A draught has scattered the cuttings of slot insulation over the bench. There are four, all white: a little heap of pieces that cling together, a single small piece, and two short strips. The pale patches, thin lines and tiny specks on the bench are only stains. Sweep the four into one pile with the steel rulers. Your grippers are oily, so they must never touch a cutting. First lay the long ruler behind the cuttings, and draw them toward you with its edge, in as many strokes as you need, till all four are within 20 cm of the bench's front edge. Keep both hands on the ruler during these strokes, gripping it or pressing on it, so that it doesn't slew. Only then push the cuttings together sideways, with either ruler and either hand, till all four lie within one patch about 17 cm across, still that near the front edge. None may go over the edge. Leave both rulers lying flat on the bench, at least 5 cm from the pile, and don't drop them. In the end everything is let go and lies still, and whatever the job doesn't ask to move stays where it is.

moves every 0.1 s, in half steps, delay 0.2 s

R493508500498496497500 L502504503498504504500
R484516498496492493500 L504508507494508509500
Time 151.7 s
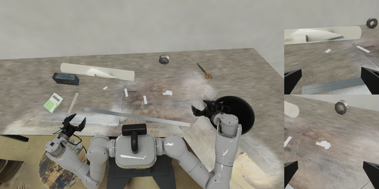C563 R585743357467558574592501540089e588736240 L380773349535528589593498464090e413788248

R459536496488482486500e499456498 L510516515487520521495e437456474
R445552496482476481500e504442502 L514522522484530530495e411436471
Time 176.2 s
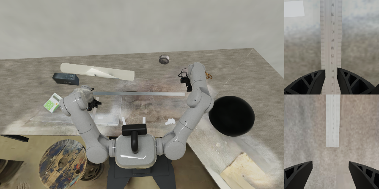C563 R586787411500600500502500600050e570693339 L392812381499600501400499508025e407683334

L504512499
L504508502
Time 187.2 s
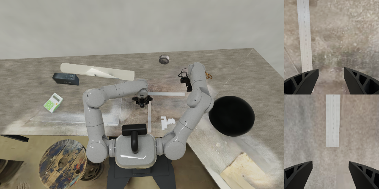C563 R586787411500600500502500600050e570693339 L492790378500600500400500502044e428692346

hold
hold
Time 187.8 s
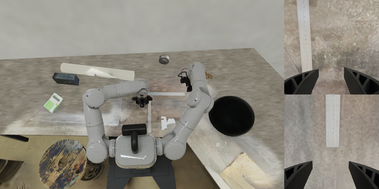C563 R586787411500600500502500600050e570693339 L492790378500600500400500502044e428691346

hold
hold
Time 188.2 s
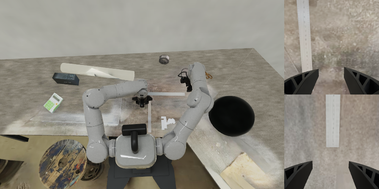C563 R586787411500600500502500600050e570693339 L492790378500600500400500502044e428691346

done
